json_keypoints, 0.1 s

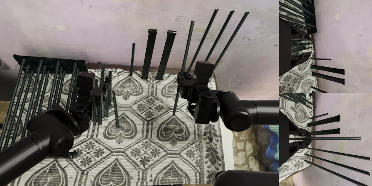R 509 -41 212, 81 3 -59, 4 -100 1, 12. L 497 301 170, 87 -15 -47, -17 -99 1, 48. Camera 141 214 853, 40 -10 -91, 0 -99 12
{"right": {"points": [412.5, -43.9, 282.7, 508.8, -25.0, 212.0, 510.0, -56.5, 212.2]}, "left": {"points": [392.6, 319.3, 226.6, 491.0, 267.8, 170.0, 502.5, 334.7, 169.6]}}

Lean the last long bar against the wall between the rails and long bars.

{"right": {"points": [451.7, -54.9, 271.2, 562.5, -43.4, 225.4, 562.8, -63.4, 225.5]}, "left": {"points": [392.7, 319.4, 226.5, 490.9, 267.4, 169.7, 502.5, 335.2, 169.3]}}
